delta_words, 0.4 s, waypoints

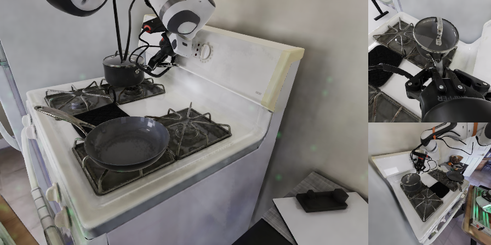R -119 304 899, -58 76 30, 39 -7 92, 22. Camera 423, 2 52 85, 100 -4 0

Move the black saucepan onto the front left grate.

R left 2 up 35 near 2 ccw 1 tipleft 1 close 22
